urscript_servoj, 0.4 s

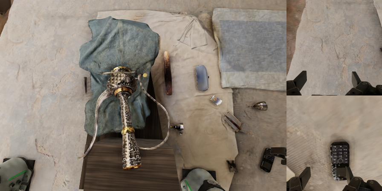R joints -18 4 -45 -152 -7 143 -28, 152 -810 62, -19 11 -98, -48 -88 -1, 71. L joints 4 -64 7 -162 2 125 7, 345 528 381, 46 -1 -89, 0 -100 1, 88. Camera 297 -196 685, 20 3 -98, 5 -100 -2
servoj([-0.3088, 0.0648, -0.7868, -2.6526, -0.1255, 2.4953, -0.4924]) # right
rq_move(48) # right
servoj([0.0648, -1.1211, 0.1154, -2.8346, 0.0386, 2.1741, 0.1153]) # left
rq_move(0) # left

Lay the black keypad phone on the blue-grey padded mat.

servoj([-0.3299, 0.0857, -0.8079, -2.6132, -0.1517, 2.4479, -0.5093]) # right
rq_move(47) # right
